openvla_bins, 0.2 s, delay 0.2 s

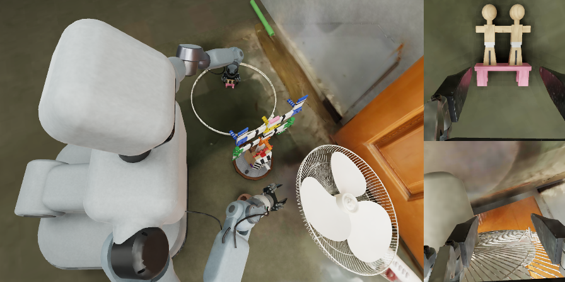R 297 213 1003, 69 -12 72, -29 -95 12, 57. L 118 -360 1518, 2 24 97, 100 8 -5, 69. Camera 1290, 0 -38 -93

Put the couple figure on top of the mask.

128 128 128 128 128 128 146 129 129 130 128 128 128 177
